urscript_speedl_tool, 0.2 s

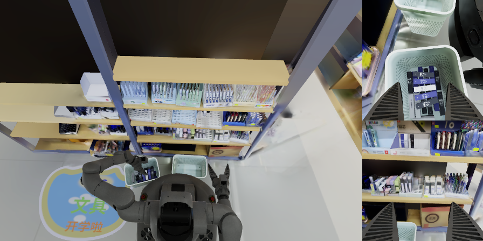R 268 1244 440, 4 37 93, 100 -4 -3, 117. L -276 1573 528, 31 95 5, 15 0 -99, 99. Camera 1783, 1 84 54, 100 -1 0

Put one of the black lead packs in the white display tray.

speedl(in_tool([0.000, 0.000, 0.000, 0.00, 0.00, 0.00]), a=5) # right
rq_move(7) # right
speedl(in_tool([-0.004, -0.002, 0.000, 0.00, 0.00, 0.00]), a=5) # left
rq_move(40) # left
